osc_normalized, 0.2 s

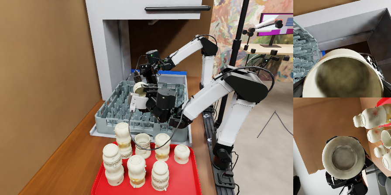R 370 4 275, 16 98 -11, -26 -7 -96, 94. L 364 106 268, 64 -77 9, -22 -7 97, 68. Camera 207 764 624, 17 -85 -49, -98 -19 -2

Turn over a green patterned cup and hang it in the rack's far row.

[0.010, 0.185, -0.029, -0.060, -0.003, -0.121, -1.00, 0.000, 0.000, 0.000, 0.000, 0.000, 0.000, 0.42]
